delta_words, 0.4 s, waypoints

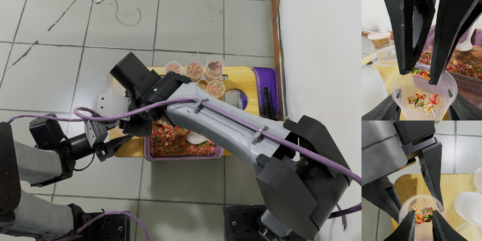R -130 609 187, -54 84 -2, -1 1 100, 17. L -137 651 182, 89 15 43, 44 -2 -90, 44. Camera 727, 2 95 30, 100 -2 0

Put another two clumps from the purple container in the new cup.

R right 3 up 1 near 1 tipaway 0 close 4 L left 1 away 2 tipaway 1 tipleft 1 close 1
